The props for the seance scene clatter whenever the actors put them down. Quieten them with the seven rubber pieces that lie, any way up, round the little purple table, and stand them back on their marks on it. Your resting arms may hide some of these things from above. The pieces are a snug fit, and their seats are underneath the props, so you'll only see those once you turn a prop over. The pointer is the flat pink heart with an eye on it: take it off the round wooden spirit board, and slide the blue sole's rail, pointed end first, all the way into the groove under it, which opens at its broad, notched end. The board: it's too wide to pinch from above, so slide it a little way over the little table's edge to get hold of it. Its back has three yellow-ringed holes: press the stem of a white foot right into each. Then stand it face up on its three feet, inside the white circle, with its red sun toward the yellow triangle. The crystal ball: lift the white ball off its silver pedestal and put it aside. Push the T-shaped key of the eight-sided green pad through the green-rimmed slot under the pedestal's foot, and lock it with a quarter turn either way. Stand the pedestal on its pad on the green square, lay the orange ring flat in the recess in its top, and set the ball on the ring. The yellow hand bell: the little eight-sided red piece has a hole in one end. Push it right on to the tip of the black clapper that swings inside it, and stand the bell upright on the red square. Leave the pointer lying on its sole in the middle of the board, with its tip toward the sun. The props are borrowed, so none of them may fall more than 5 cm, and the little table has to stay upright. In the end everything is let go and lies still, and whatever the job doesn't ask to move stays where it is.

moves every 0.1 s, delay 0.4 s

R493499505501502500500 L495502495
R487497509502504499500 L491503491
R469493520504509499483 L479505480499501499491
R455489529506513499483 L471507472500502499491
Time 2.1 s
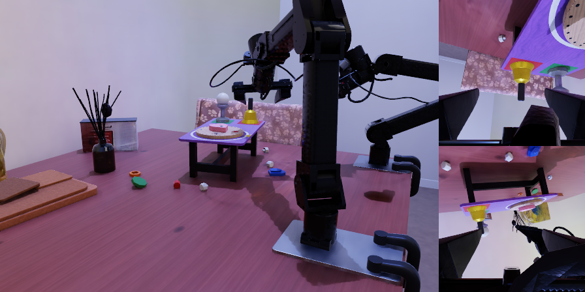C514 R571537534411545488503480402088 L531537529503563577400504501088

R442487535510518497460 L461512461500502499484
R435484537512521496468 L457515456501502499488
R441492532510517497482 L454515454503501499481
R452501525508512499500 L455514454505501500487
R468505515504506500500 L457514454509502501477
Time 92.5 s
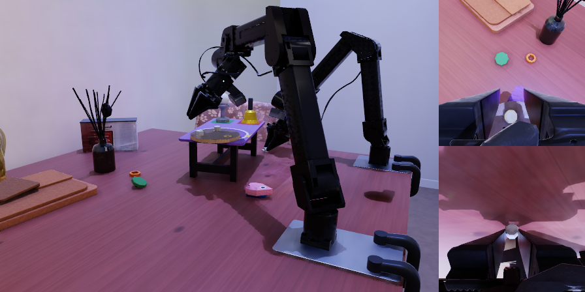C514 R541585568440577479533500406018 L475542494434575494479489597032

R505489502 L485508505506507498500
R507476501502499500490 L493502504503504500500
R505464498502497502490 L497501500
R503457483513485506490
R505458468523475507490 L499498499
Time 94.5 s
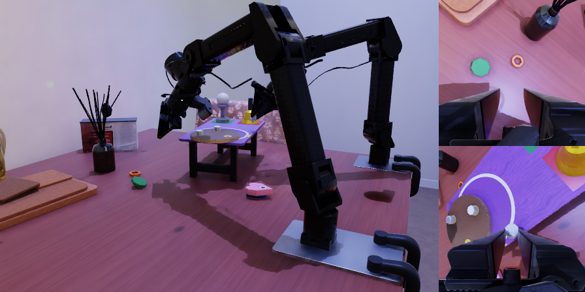C514 R522546520440579511567543560018 L457553494448582523492469595032

R481510469520482505490
R489512483510490504490
R494510491503495503490
R496501496500498503490
R497496497
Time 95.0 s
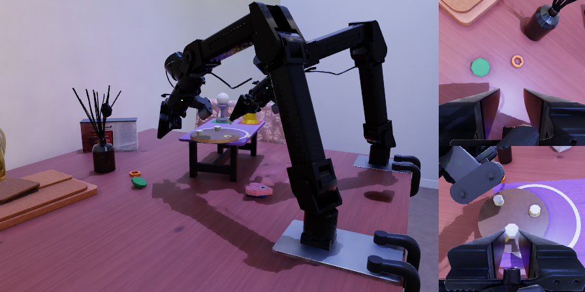C514 R506544499426565518528505596018 L457553494448582523492469595032

R498495497
R498495496
R498494496
R498494496
R498495497
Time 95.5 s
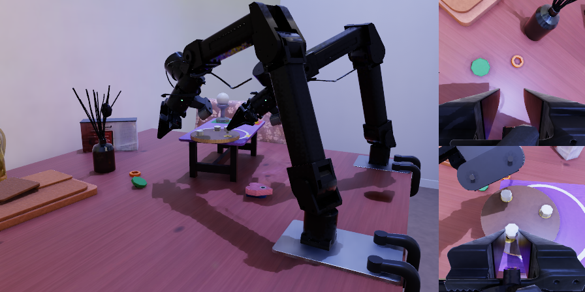C514 R504549496424563518523499597018 L457553494448582523492469595032

R499496497
R500497498
R500498499
hold
hold
hold
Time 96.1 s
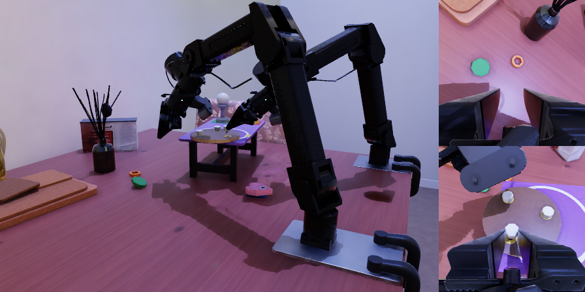C514 R504548496423562518522499598018 L457553494448582523492469595032

hold
R501503500
R502507500
R502506500
R501503500
R500502500
R500504500
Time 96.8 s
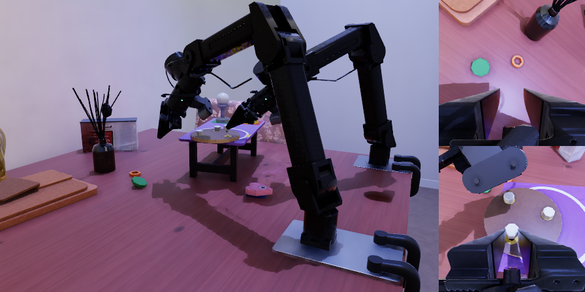C514 R504548495423562517521500598018 L457553494448582523492469595032

R500505501
R500505500
R500505500
R500506500
R500507500
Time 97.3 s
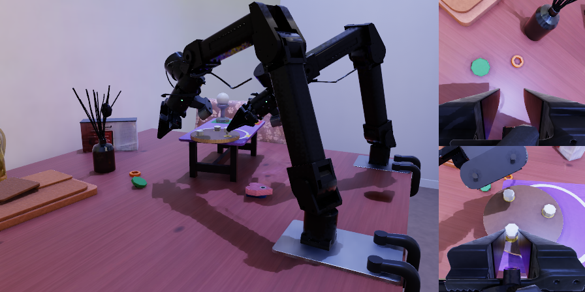C514 R504550495423562517521500598018 L457553494448582523492469595032

R500508500
R500510500
R501511500
R501510500
R501511501
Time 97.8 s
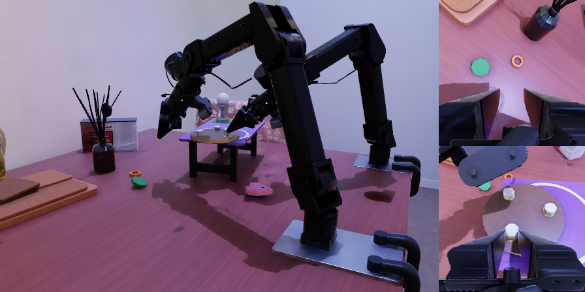C514 R504551495423561516521501598018 L457553494448582523492469595032

R502511501
R502511501
R502510501
R502510501
R501505501501500497490
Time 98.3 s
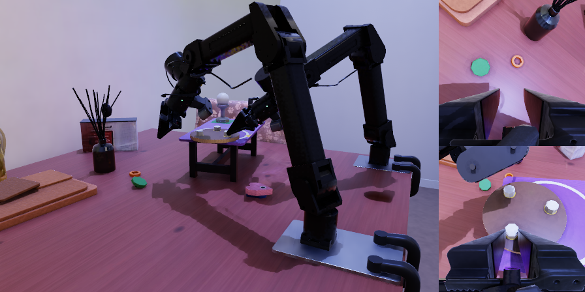C514 R504552495422560516521501598018 L457553494448582523492469595032

R501501502501500497490
R501502502
R501502501
R500502501
R500502501
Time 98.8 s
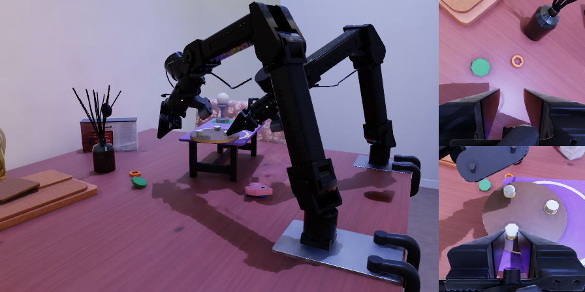C514 R504552495422560517521501598018 L457553493448582523492469595032

R500502501
R500503501
R500502501
R500502501
R500502501
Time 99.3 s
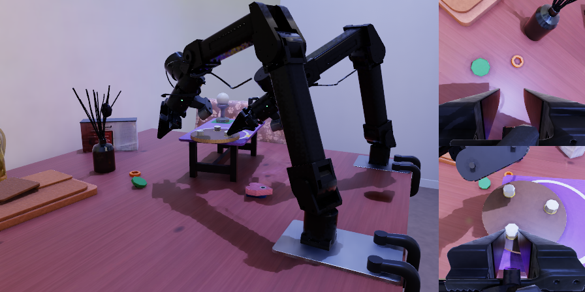C514 R504552495423561517521500598018 L457553493448582523492469595032

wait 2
R500501500
R500500500
R500500500500500500514
R500500500500500500514
R500500500500500500511
hold
R501499499
hold
R501499499
R501492499
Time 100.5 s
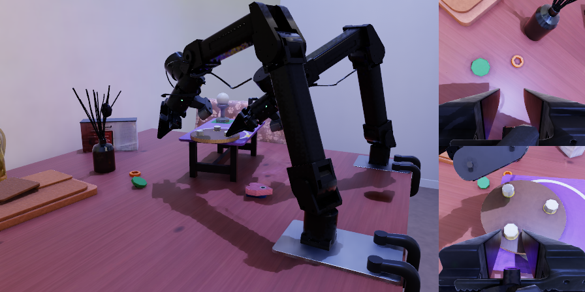C514 R504553496423562517521500598030 L457553493448582523492469595032

R501484499
R501469504496503501500
R501457509491506502500
R505460526478516503509
R509469539467524503509
R512478545460530503508
R513482543457531504505
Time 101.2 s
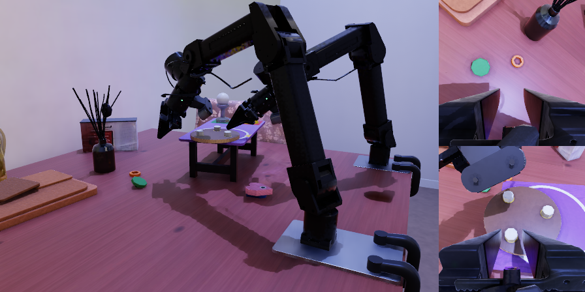C514 R504545496423562517523502597030 L457553493448582523492469595032

R516487540456532505507
R517490539457532505505
R518490536457533505511
R518489536457534504509
R514490535457535503518
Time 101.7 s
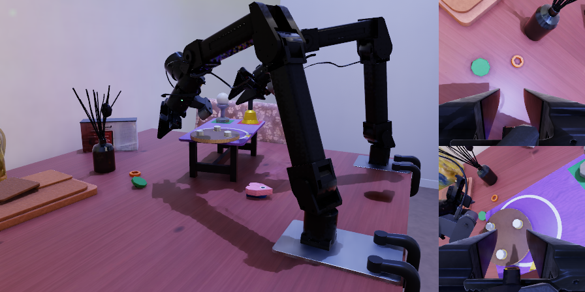C514 R509532516426566515557550565043 L457553493448582523492469595032

R509491536458535503514
R503492532458535504507
R500491530458535505500
R497492528458535505500
R496494528458535504500
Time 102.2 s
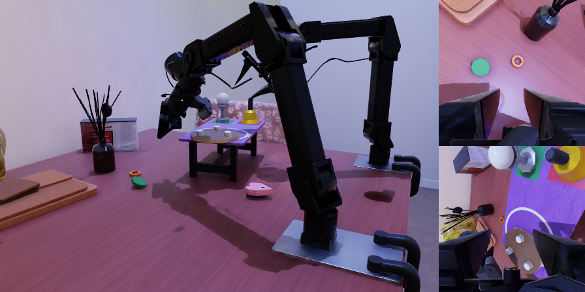C514 R517529535429570512569572486064 L457553493448582523492469595032

R495496528459534504500
R494497527460533505500
R491502523466529504500
R487504519471524504500
R486505511482515504500
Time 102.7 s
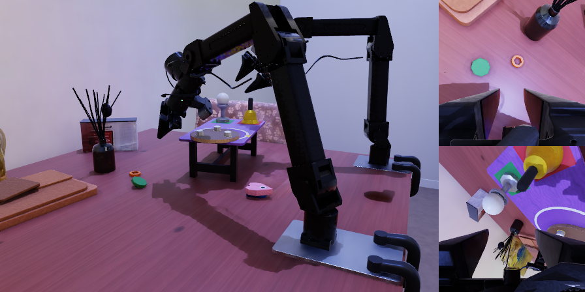C514 R516527551431572507535542416067 L457553493448582523492469595032

R487504506490508504500
R490500501496503503500
R495499501498501502500
R497496501
R497495500
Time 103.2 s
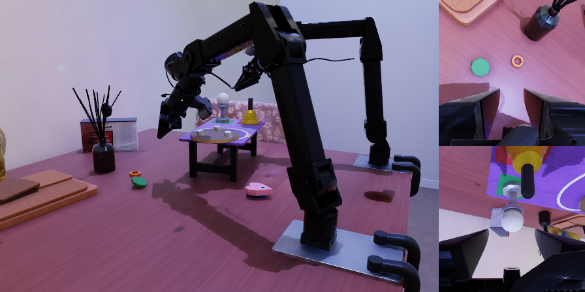C514 R513530561431572503498502400067 L457553493448582523492469595032

R497495500
R497495500
R498496500
R499498500
hold
hold
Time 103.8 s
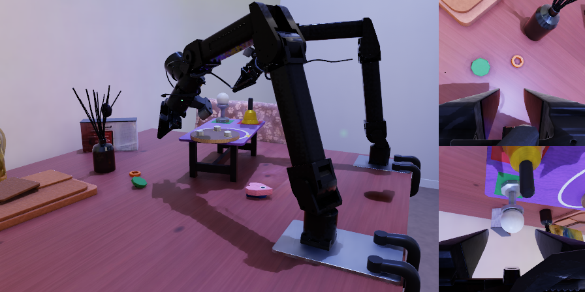C514 R511531561430572503496500400067 L457553493448582523492469595032

hold
L501501500504501499500
L503501499508502499500
L507502499520507498500
L511501500530510497500
L513500501538514497500
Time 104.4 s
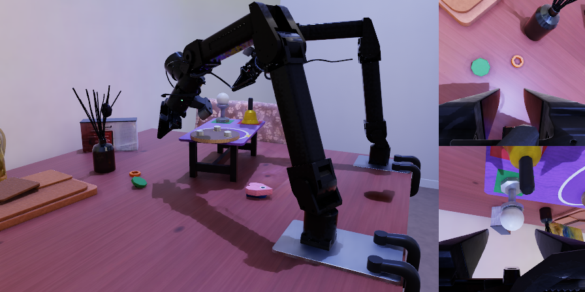C514 R511530561429571502496499400067 L457554493448582523492469595032

L516498501544517498500
L520499497545519495500
L523498494544520492500
L528494492539521490500
L532492491536521490500
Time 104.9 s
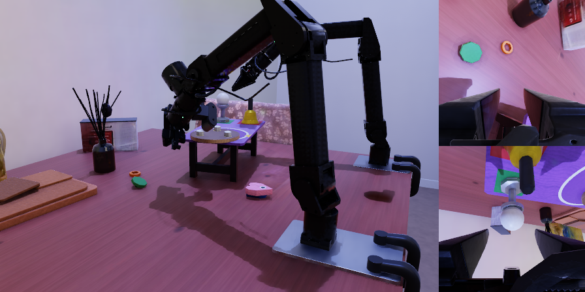C514 R511530561429571502496499400067 L463558489458569559499435576032

L536488493530523492500
L539485493525524495500
R494505501 L538486493517523498500
R489510501 L537491493512521499500
R484516501 L528496499507515500500
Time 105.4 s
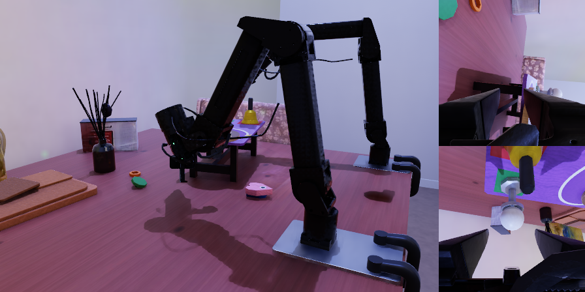C514 R511530561429571502496499400067 L474560484490523597499403523032

R482518500 L521498505503510500500
R482517500 L514498513501505499500
R484515501 L509501517
R488510502 L504501516
R491507501 L502501513
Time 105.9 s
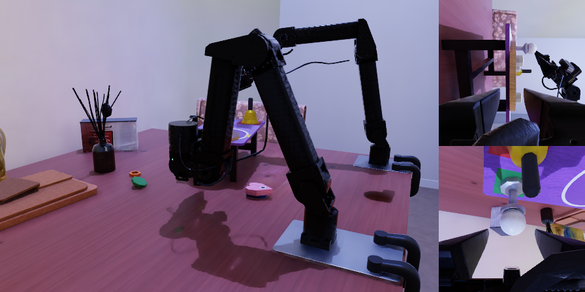C514 R507534561429571502496499400067 L489556483521500598501400500032

R495504501501501500460 L500502507499498498468
R497503501501501500460 L500502503499499499468
R499502501501501500460 L500501501500499499482
R499503501500500500460 L500501501500500499490
R499503501500500499460 L500500501500500499490
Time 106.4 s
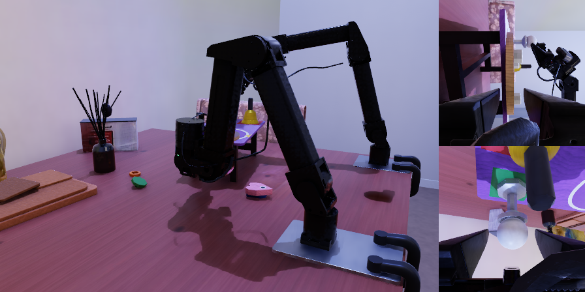C514 R501539561429570502497499400060 L493556489525499597501400499025

R500503500500500499460 L500500501500500499490
R500503500
R500502500
R500502500
R500502500
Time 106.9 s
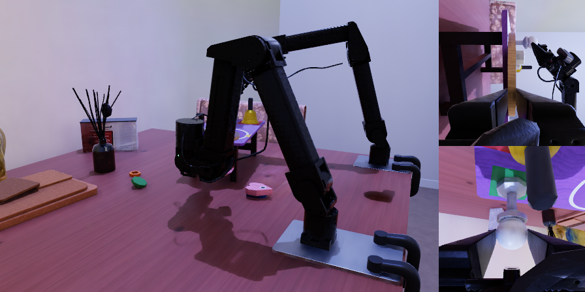C514 R501539561429570502496499400044 L493556489524499597500400499010

R500502500
R501502500
R501502500
R501502500
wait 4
R502494500 L500493500
R503487500 L500485500
R506475498 L500472500499500497490
R509463497500498502490 L500465501499500495490
R522467484499493501490 L502468504495500478490
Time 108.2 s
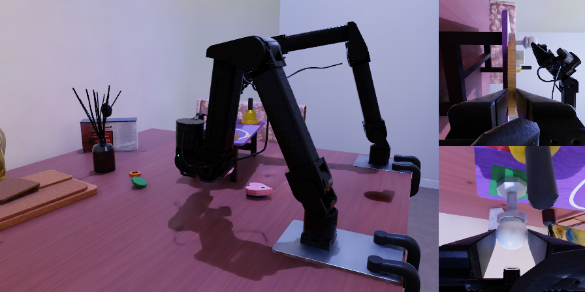C514 R501539561429570502496499400044 L493556489524499597499400499010

R534476471498488499490 L503475507491501463490
R544495458496482497490 L504481508488501453490
R550510452495478496490 L503484507487500449490
R548525455496474500490 L503488505487499447490
R542533459497472505490 L502490504487499447490
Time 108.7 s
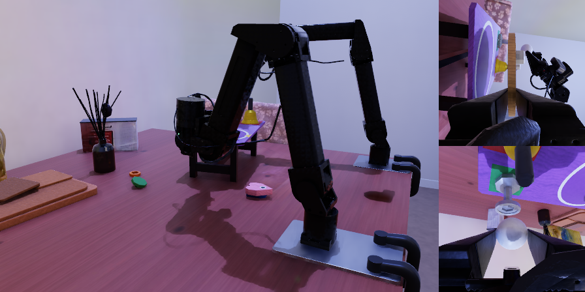C514 R508531558432573498500498400044 L494543490524499597481402504010

R536539466499473509490 L501491504487499448490
R534540472501475512490 L501492504488499448490
R527544476502477513490 L500494504488498448490
R520547477503478513490 L500495504489498449490
R509543482502483512490 L500495504489499449490
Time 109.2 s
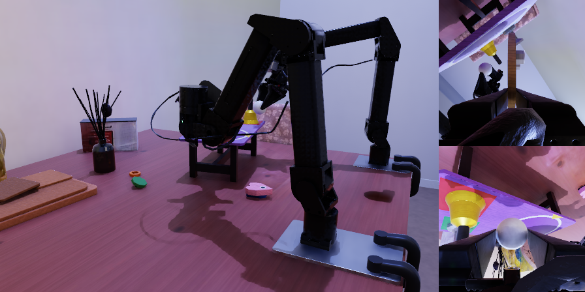C514 R533546538444577471534489407044 L496538493523500597416450520010

R502536487501488510490 L501495504490499449490
R496526493501494509490 L501498505491499449490
R494519496500497507490 L500500506491500449490
R492508498499498507490 L500503506491500450490
R493502499499498506490 L501504507491500451490
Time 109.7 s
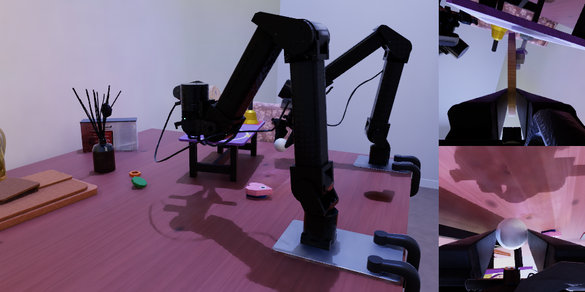C514 R547574528450574456561495421044 L496538495521502598409536519010

R494499499499499505490 L501506508493500457490
R496501500 L501508507494500462490
R498500501 L500510505497500475490
L501511503499500486490
L501511501501500496490
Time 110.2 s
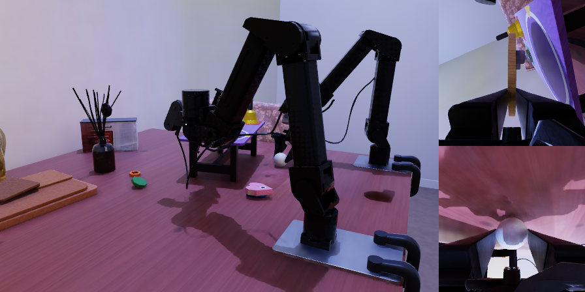C514 R547583527447571454565498424044 L496542498521503598469595504010

L501509500503500502490
R500501502501500500516 L500505499503500504490
R500500501501500500516 L500501499503501505490
R500500501501500500513 L500501499502501504490
R498496499 L500502499501500504490
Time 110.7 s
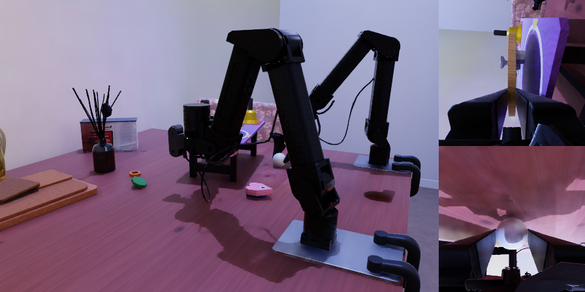C514 R546583527446570453565499424044 L496550500521502598505600496010

R497496498 L500502500498500503514
R497496498 L500502500495500504500
R500489501 L500503501492500504507
R504483503 L500506501489500503500
R510473508499500499500 L500506501489500503507
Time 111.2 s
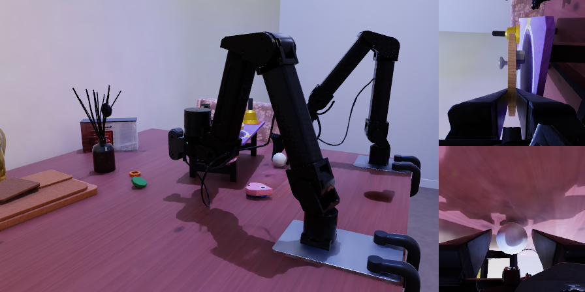C514 R547585527447572454564499424058 L497551500522501598502600498011

R514467510 L500504500490500504508
R504460511500515492494 L500504500493500504505
R494459511501530486494 L500504499495500503500
R482463513502545484491 L500503499497500503500
R478469514503553485494 L500503499499500503500
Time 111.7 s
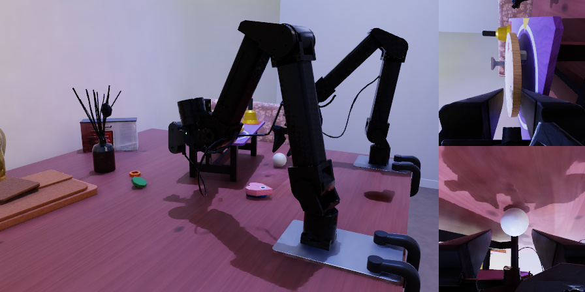C514 R548576530445570455564500423058 L497551501522515597500599485024

R474476512505556487491 L499502496
R473482511507557489494 L498502492
R471485512511557496495 L497502487
R470483513515557501500 L496501485
R468483517518555509500 L496499482
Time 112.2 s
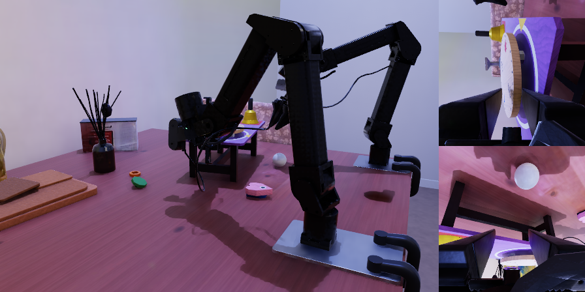C514 R540556533443581489516499401046 L497551501521521596498598480026

R468484521521552515500 L496496479
R468488526524547522500 L493492475499500503500
R467490528526542526500 L490489472498499505500
R471494529524532525500 L475497479488491512511
R476497528522524523500 L462505486478485519511
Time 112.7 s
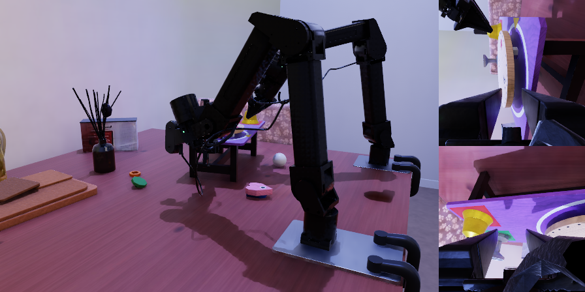C514 R522548536459577549438515423041 L495552495520522596498598478027

R485497524516514516500 L454514489467483523515
R493499520511508509500 L453519489460484524510
R497498511506503504500 L455522492455488522516
R498499505505501502500 L454524493453491519512
R500499502504501500500 L453525493453493517506
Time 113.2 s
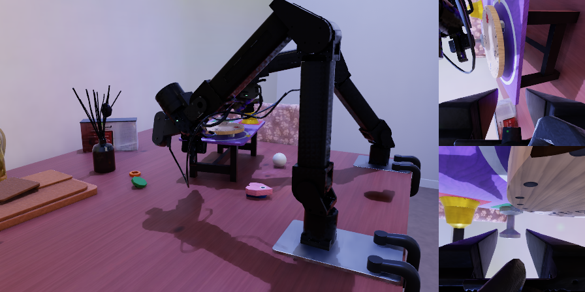C514 R506547546474542587405503470041 L483552486502543590490590457039

R501498502504501500500 L453525492453494516500
R501498502504500499500 L461527493462496512500
R501500501504500499500 L468528494472498509500
L479521495485499505500
L486513498494500504500
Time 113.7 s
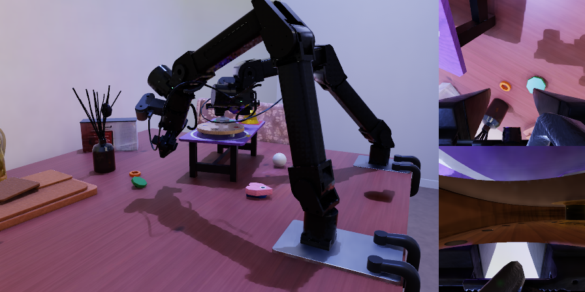C514 R504547550475537590403498474041 L461563485469587538481534408057

L492503501499501503500
L493498502
L495497501
L496498500
L496498500
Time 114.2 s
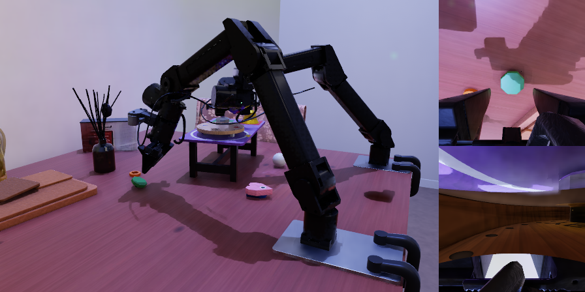C514 R505546550476534591403499474041 L451575483460591508482500402057

L496498500
L497498500
L498499500
hold
hold
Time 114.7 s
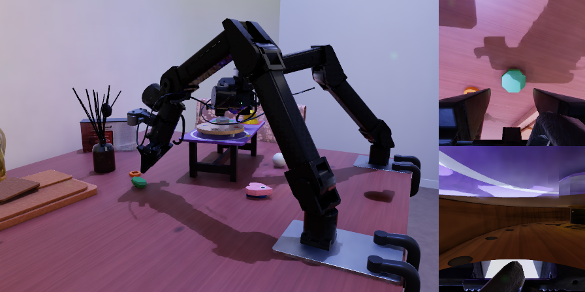C514 R505546550476534591403499474041 L450575484459591508481500402057

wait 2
R498502506 L497503500
R497504512 L495508501
R495504519 L492516502
R493502522 L490521503
R492503521 L490519503
R493504519 L492514503
R494503514 L495509503
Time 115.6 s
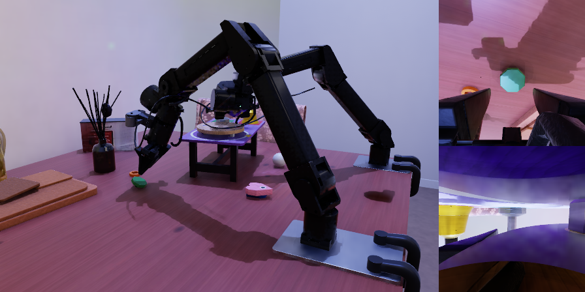C514 R504549553476533591403501475041 L448577484458590508481500402057

R495501509 L497506502
R496499503498499502460 L499503502500500500460
R497498501498499502460 L500502502500500499460
R498498500498500501475 L501501501500500499460
R499497500498500501485 L502501500500500499461
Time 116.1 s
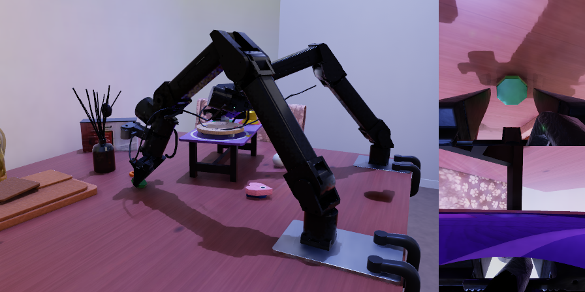C514 R502552562477533592403501475041 L445584484458590508481500402057

R499497500499500501485 L502501500500500499461
R499498500499500502485 L502502500500500499461
R500492497 L503495500
R501486495 L504488500
R502476487498499502490 L506475499
